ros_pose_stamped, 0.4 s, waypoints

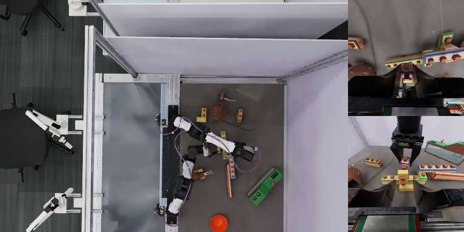R 295 127 85, 99 11 -1, 11 -99 1, 52. L 390 131 87, 21 0 -98, -10 -99 -3, 31. Camera 56 289 2009, -3 2 -100, 100 1 -3
right_pose: {position: {x: 0.2946, y: 0.1273, z: 0.0854}, orientation: {x: -0.709, y: -0.041, z: -0.703, w: 0.036}}
right_gripper: {position: 0.0516}
left_pose: {position: {x: 0.3903, y: 0.1313, z: 0.0872}, orientation: {x: -0.993, y: 0.051, z: -0.106, w: 0.008}}
left_gripper: {position: 0.0309}

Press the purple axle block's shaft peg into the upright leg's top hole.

right_pose: {position: {x: 0.3079, y: 0.1341, z: 0.0772}, orientation: {x: -0.708, y: -0.041, z: -0.704, w: 0.039}}
right_gripper: {position: 0.0521}
left_pose: {position: {x: 0.3900, y: 0.1315, z: 0.0870}, orientation: {x: -0.993, y: 0.052, z: -0.106, w: 0.008}}
left_gripper: {position: 0.0000}
